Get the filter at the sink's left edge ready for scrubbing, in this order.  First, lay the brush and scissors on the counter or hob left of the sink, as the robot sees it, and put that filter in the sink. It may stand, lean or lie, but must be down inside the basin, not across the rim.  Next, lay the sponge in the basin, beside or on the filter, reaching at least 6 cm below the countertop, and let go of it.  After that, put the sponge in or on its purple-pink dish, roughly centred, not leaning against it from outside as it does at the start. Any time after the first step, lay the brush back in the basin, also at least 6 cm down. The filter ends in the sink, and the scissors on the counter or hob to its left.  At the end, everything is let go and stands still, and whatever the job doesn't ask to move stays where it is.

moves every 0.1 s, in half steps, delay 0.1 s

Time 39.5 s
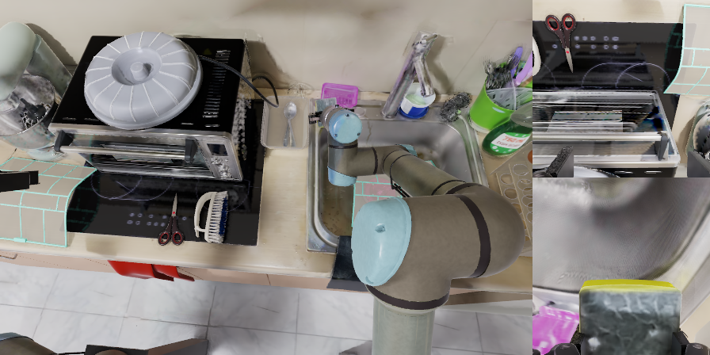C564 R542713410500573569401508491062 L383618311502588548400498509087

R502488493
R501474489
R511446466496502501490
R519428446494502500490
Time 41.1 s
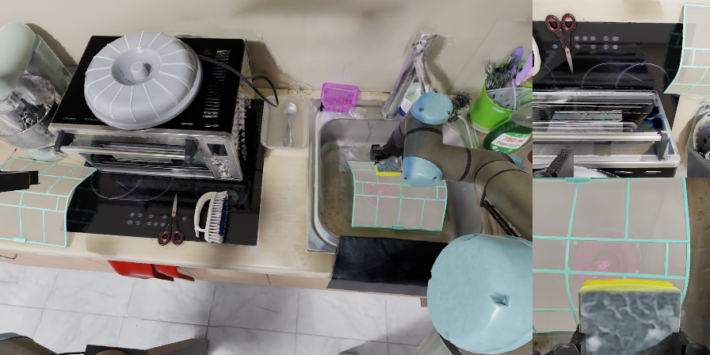C564 R585716359501600509400501506062 L383618311502588548400498509087

R520594469486504502490
R514576483492502500490
R505552496
R503544497
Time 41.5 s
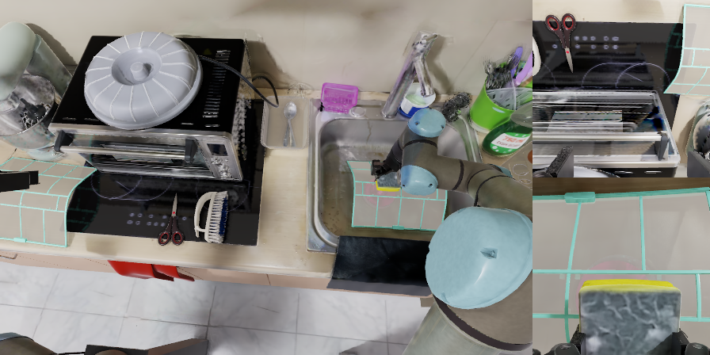C564 R589732354500600501400500508062 L383618311502588548400498509087

R502524499500502500526
R502512499500502500526
R502500499500500500526
R502500499500500500518
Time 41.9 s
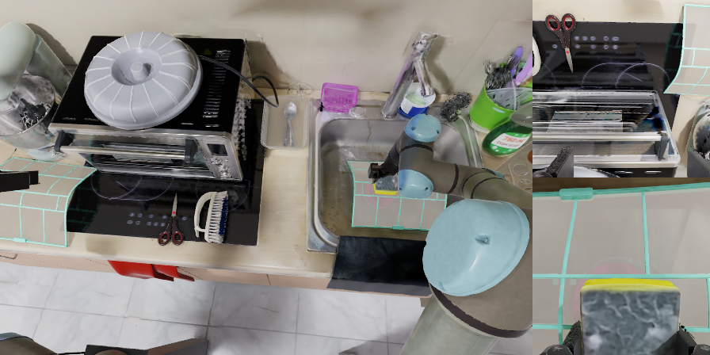C564 R589736354500600500400500508076 L383618311502588548400498509087

R502500499500500500505
hold
hold
hold
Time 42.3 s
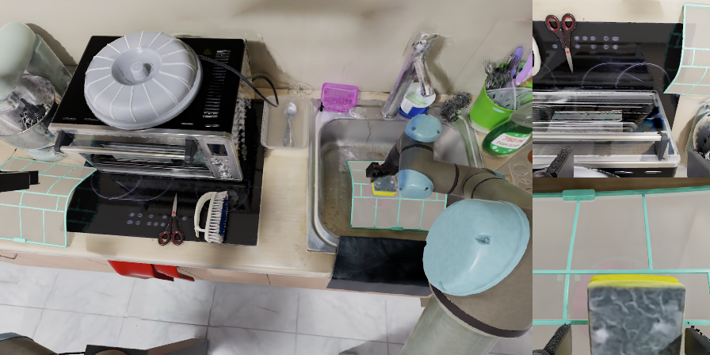C564 R589736354500600500400500508088 L383618311502588548400498509087

R500486500
R501474502
R498438501
R496410501
R480376496
R466364489
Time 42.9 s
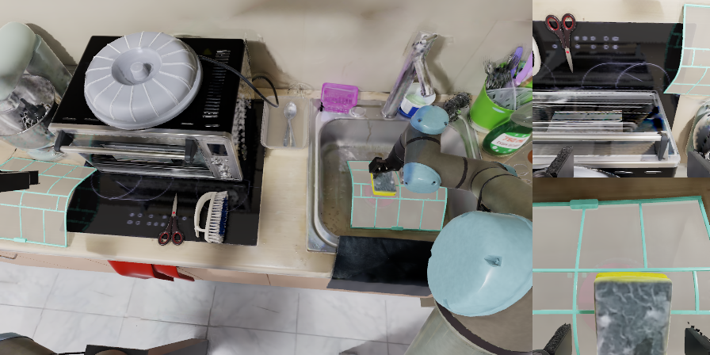C564 R589725353500600500400500508088 L383618311502588548400498509087

R437366477502500501500
R420376470505502503500
R389404458508502506495
R374424450509502508495
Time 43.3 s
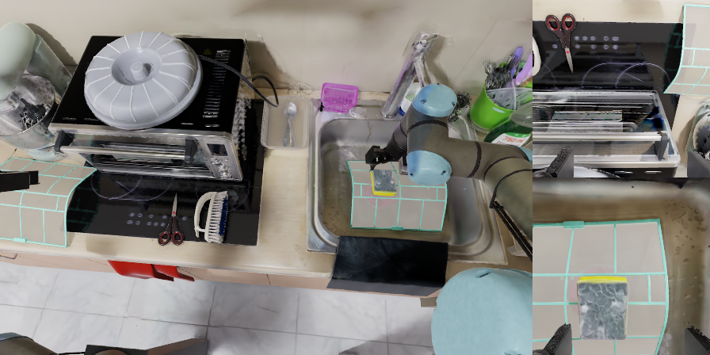C564 R578703349499600502400499509088 L383618311502588548400498509087

R358450444507500508492
R356458443509502508500
R353466442509502510494
R352466440509502510500
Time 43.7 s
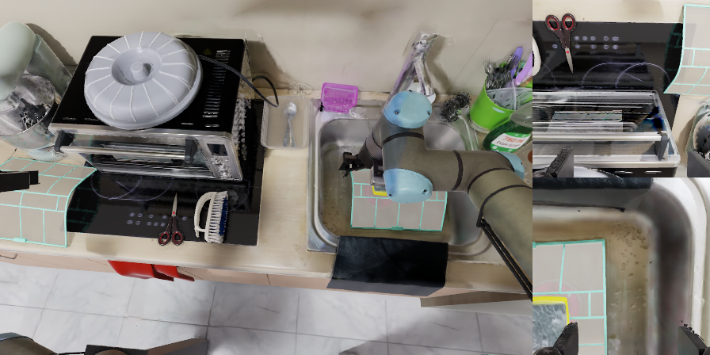C564 R553693339494600507401494510079 L383618311502588548400498509087

R353466442509500510494
R352468440509500508500
R353468442509502510494
R353468442509502510500
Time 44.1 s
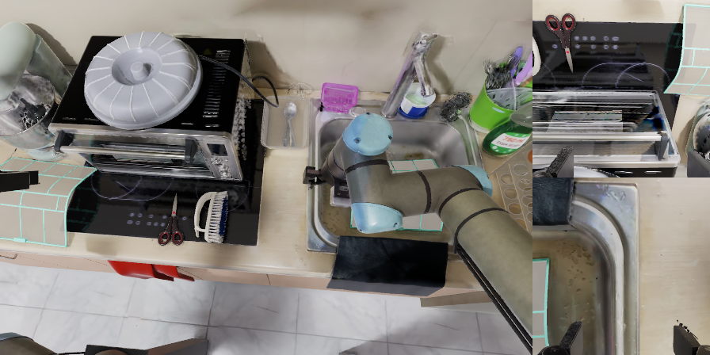C564 R527687329489599512401488510073 L383618311502588548400498509087

R350472447509502510494
R349478449507500508500
R348490460506502507495
R348498468504502505500
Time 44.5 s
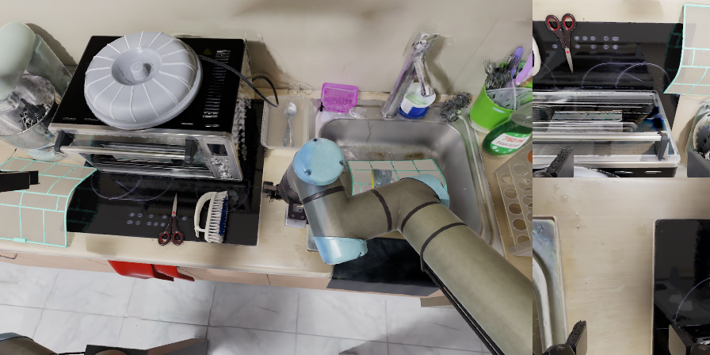C564 R501683319484597517402482510067 L383618311502588548400498509087

R350512480
R350520487502500501500
R357534497
R361538502
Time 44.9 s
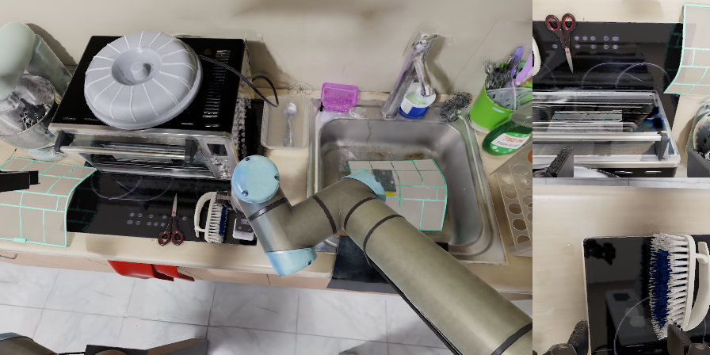C564 R474685316482596519403480511065 L383618311502588548400498509087

R394556509
R422568511
R461564510
R478546509
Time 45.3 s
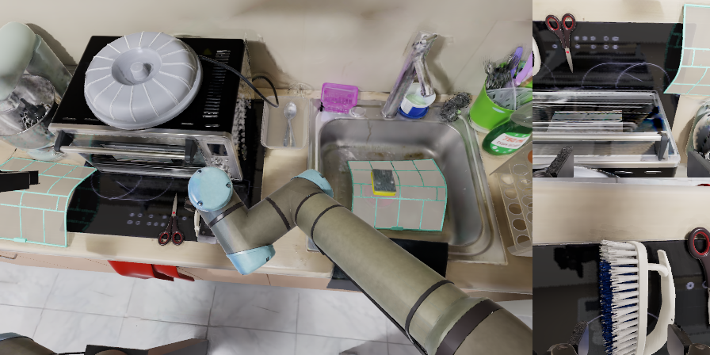C564 R456695317482596520403480511065 L383618311502588548400498509087

R493522504
R496510501
hold
hold
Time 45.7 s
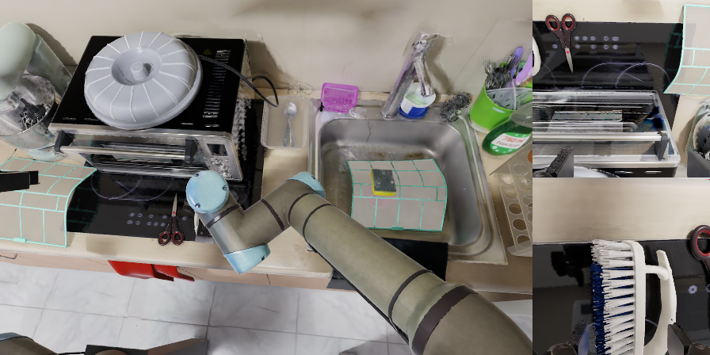C564 R454700318482596520403480511065 L383618311502588548400498509087

hold
R501512502
R503526503
R502544506500498500500
R498554507
R496550507
R495540506
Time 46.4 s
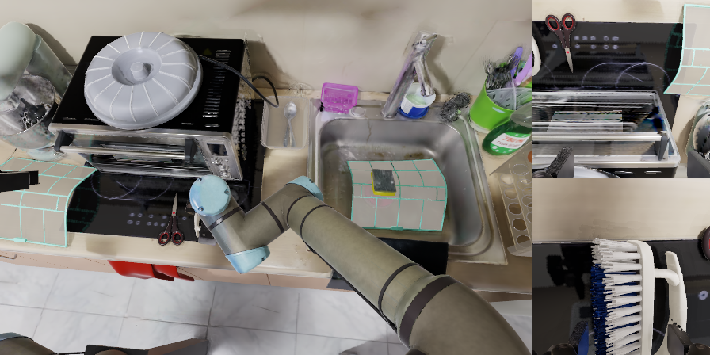C564 R454707319482596520403480510065 L383618311502588548400498509087

R499520502498498501460
R498510501498498501460
R500500500501500502460
R500500500501500502460
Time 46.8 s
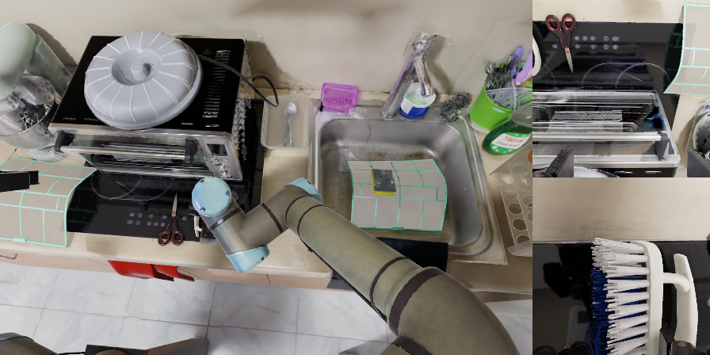C564 R453711320482596519403480509045 L383618311502588548400498509087

R502502499500500500460
R502502499499500498460
R502502499500500500460
hold
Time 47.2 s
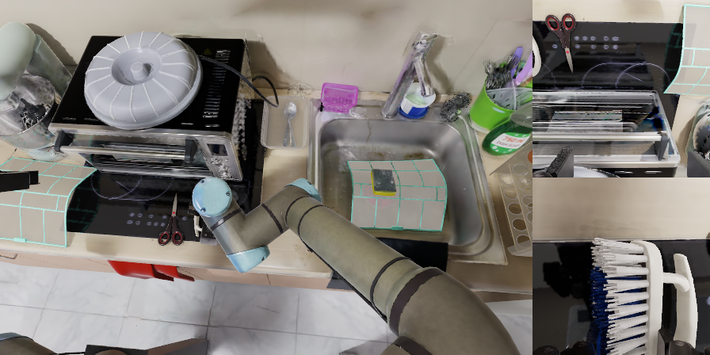C564 R454711320481596520403479509044 L383618311502588548400498509087

hold
hold
hold
R504488499
R508476498
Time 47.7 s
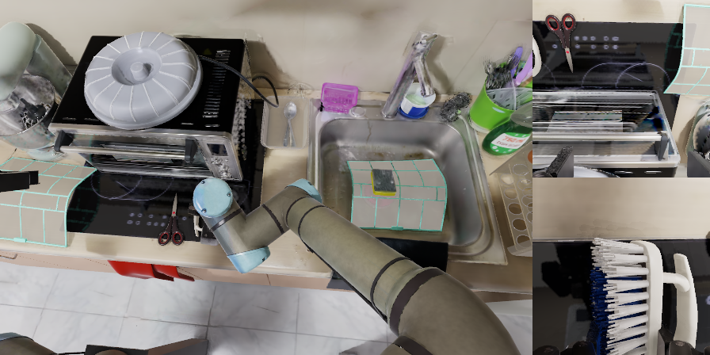C564 R453711320481596520403479509044 L383618311502588548400498509087

R527442494
R543418491
R588414494
R618428502
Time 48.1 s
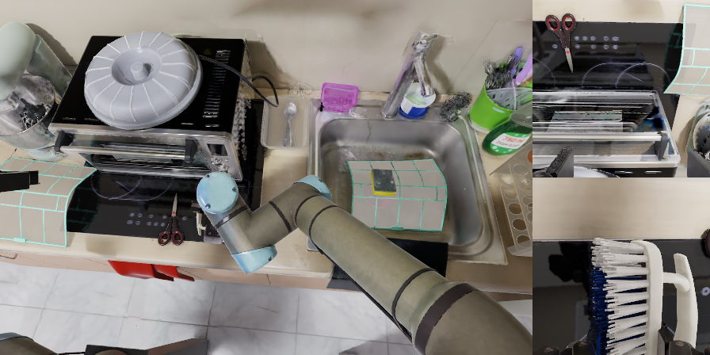C564 R459701319481596520403479509044 L383618311502588548400498509087

R648450514
R654462520
R658480538
R655486551
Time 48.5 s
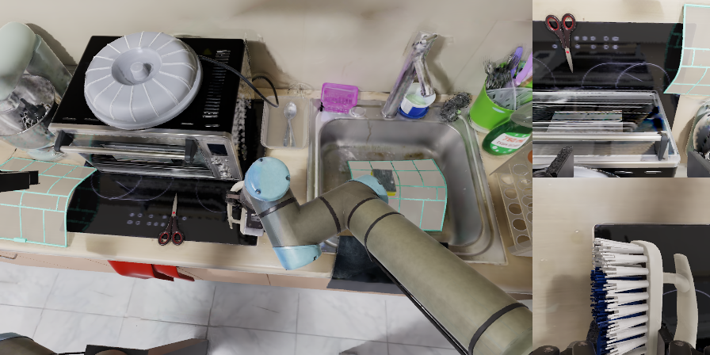C564 R484692321481596520403479509044 L383618311502588548400498509087

R644500576
R635506589
R624516607
R619518612
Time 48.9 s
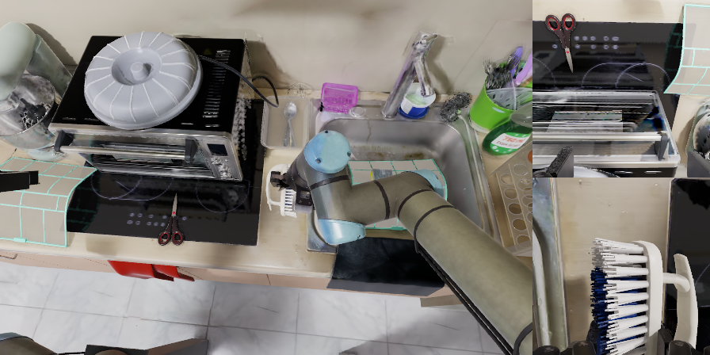C564 R510693334481596520403479509044 L383618311502588548400498509087

R616522615
R616522615
R614526616
R614528614
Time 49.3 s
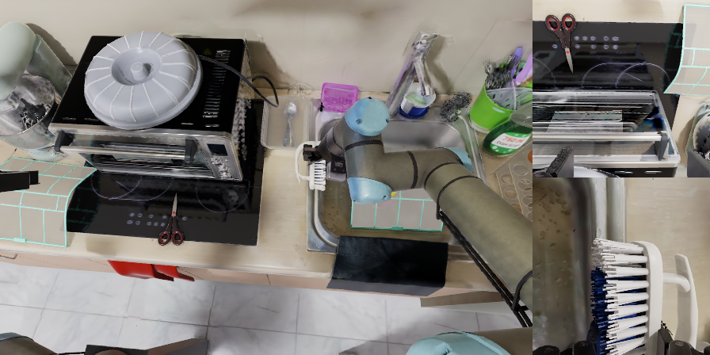C564 R531697355481596520403479509044 L383618311502588548400498509087

R605552606
R599570600
R577604581
R562620569
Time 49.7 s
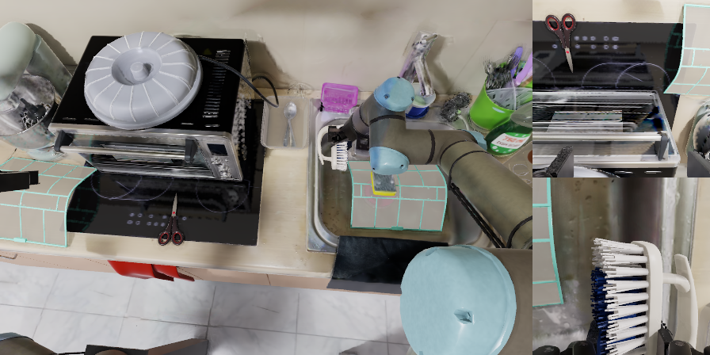C564 R549707374481596520403479509043 L383618311502588548400498509087

R536636543
R524636532
R508622514
R507606508
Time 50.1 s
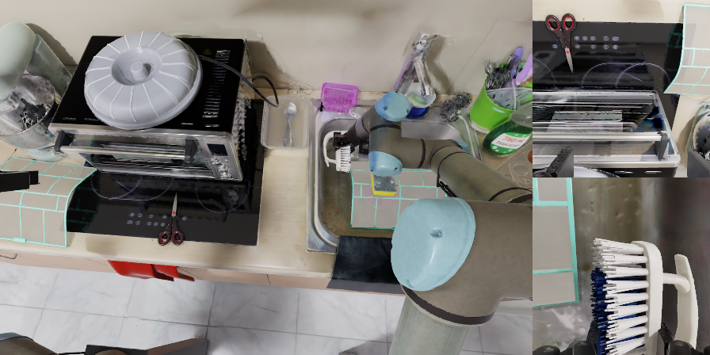C564 R556730382481596520403479509043 L383618311502588548400498509087

R503578503
R502564501
R502546499
R501538502
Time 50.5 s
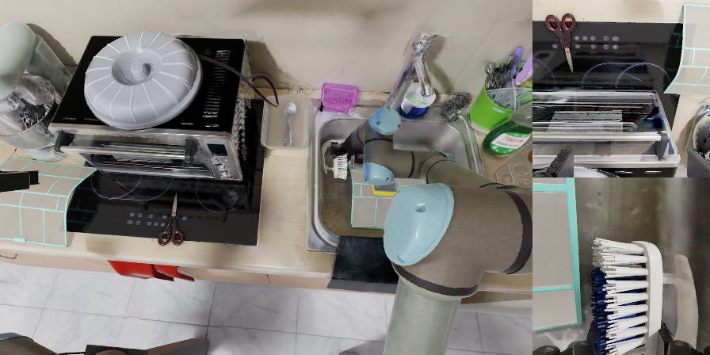C564 R556745382481596520403479509043 L383618311502588548400498509087

R501520502500498500514
R501510502500498500512
R501498502500500500512
R502500501500500500506
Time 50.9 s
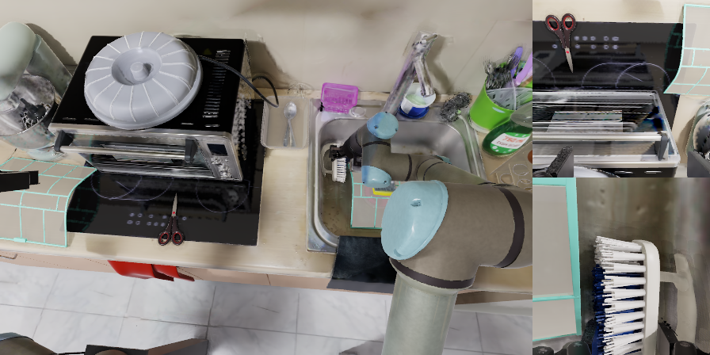C564 R556748382481596519403479508053 L383618311502588548400498509087

hold
hold
hold
hold
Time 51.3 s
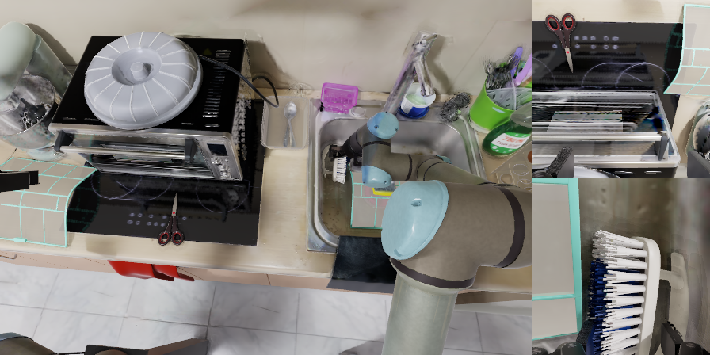C564 R557748382481596519403479508056 L383618311502588548400498509087

R503486497
R507474496
R512436490
R513408488
R520374482501500498500
R525364478
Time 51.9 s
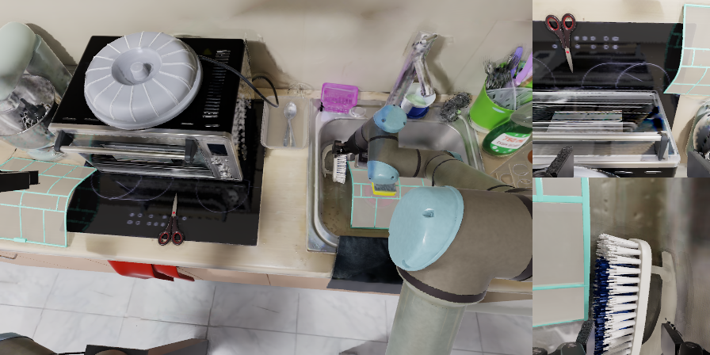C564 R559737381481596519403479508056 L383618311502588548400498509087

R549388456503500491510
R570418435502500487510
R594462409504500478520
R604482400504500478511
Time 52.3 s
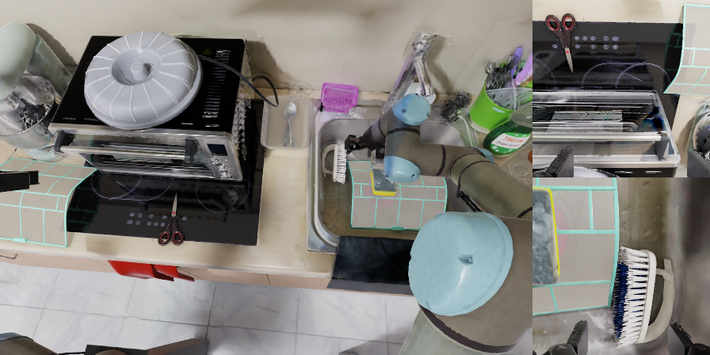C564 R568719372486597520402485508066 L383618311502588548400498509087

R598500402504498478519
R589500415502498480508
R562498442502500487511
R544498460502500491500
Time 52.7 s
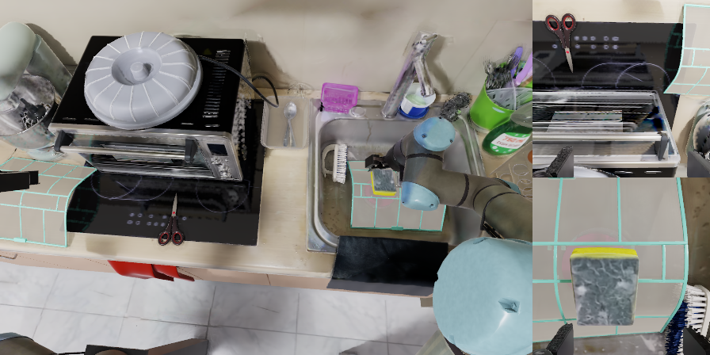C564 R585719355499598522400497507085 L383618311502588548400498509087

R518496482
R508498491
hold
hold
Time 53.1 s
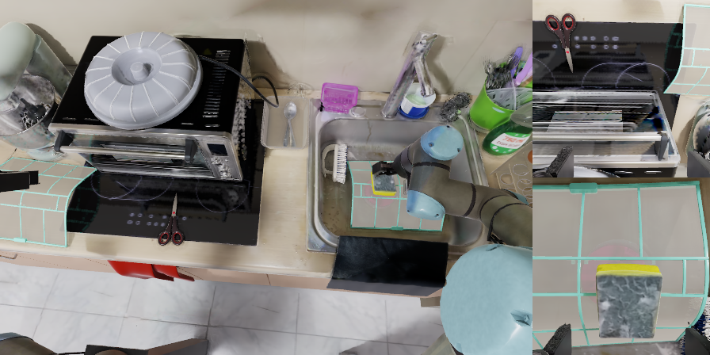C564 R588719352501597522400499507088 L383618311502588548400498509087

hold
R499512502
R499526502499502498500
R495558506
R492578509497504497500
R495580510
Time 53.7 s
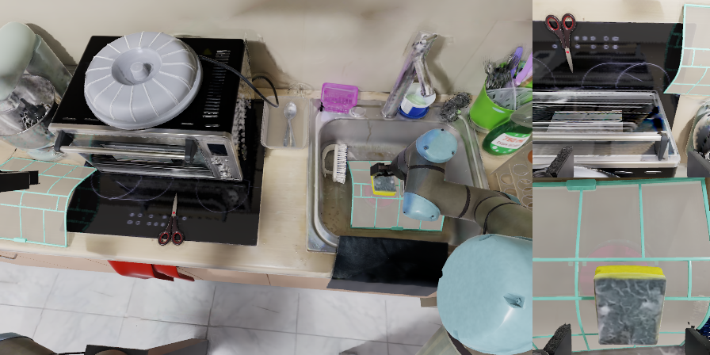C564 R588725352502597522400500509088 L383618311502588548400498509087

R497566511
R501548510
R498540509
R499522504500500500460
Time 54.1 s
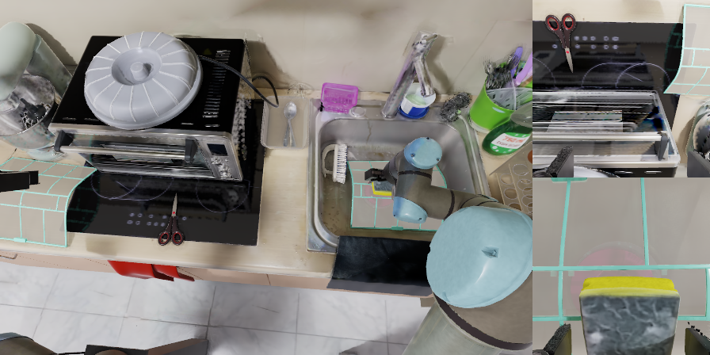C564 R588736354503598521400501509088 L383618311502588548400498509087

R499510502500500500460
R499502502500500500460
R499502502500500500460
R498502501500500500460
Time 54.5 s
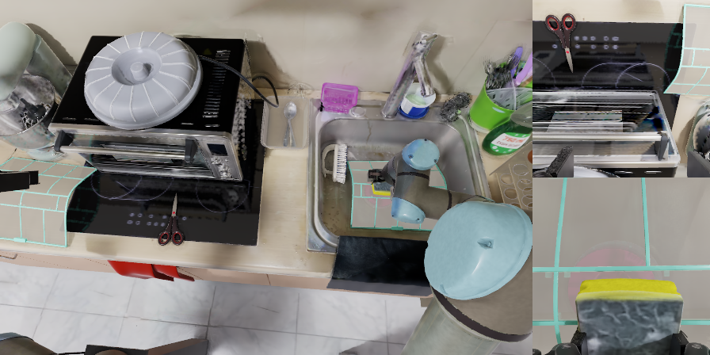C564 R588738355503598521400501510061 L383618311502588548400498509087

R500500500500500500460
R500500500500500500460
R498488501
R497474503
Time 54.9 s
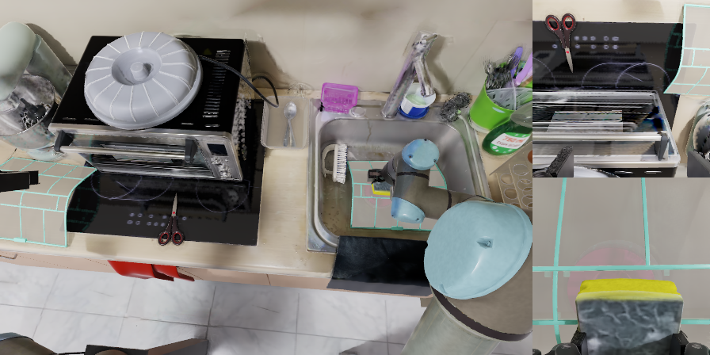C564 R588738355503598521400501510061 L383618311502588548400498509087

R492436507
R489408512
R477376521
R472366531504502499490
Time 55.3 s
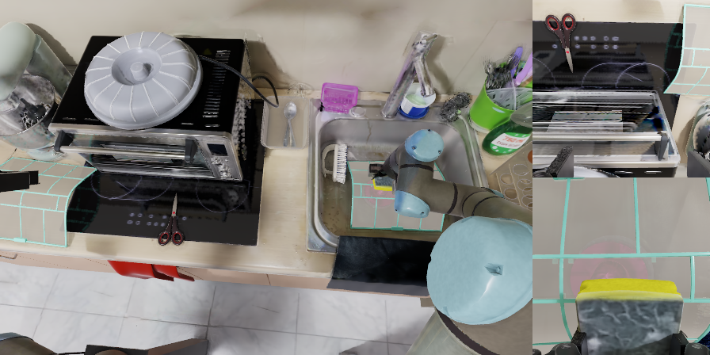C564 R586727356503598521400501510061 L383618311502588548400498509087

R455370557506502498490
R448384576508504498490
R432412602510504497490
R429432611511506497490
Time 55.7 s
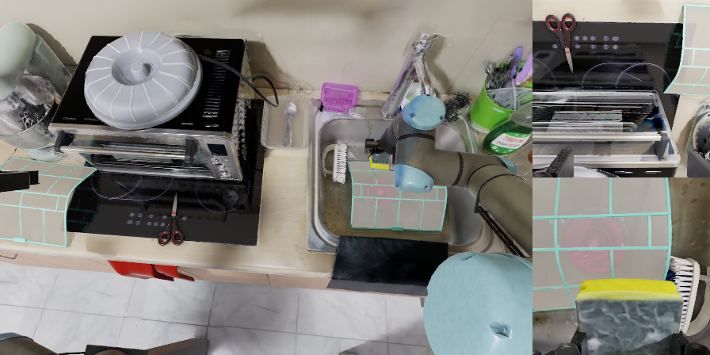C564 R578705366505597524401502511061 L383618311502588548400498509087

R424454621513506496490
R426458622514506498490
R426462622514506498490
R426460622511506497490
